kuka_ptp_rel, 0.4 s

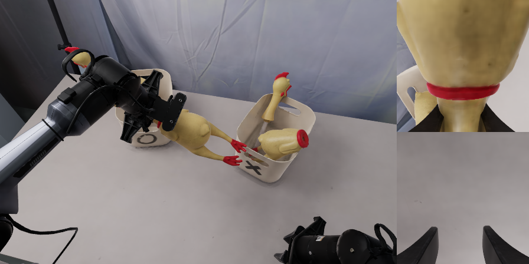R joints 14 75 -29 28 39 108, 198 -186 83, 18 32 -93, -90 44 -2, 40. L joints -23 95 -91 12 67 77, 386 178 266, 48 2 -87, -85 23 -47, 22. Camera 9 -18 723, 60 13 -79, 21 -98 0

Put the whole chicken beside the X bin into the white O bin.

R: GRIP(39.9)
L: PTP_REL {A1 8.70, A2 -3.99, A3 -1.88, A4 11.05, A5 0.36, A6 -3.34}
L: GRIP(0.0)
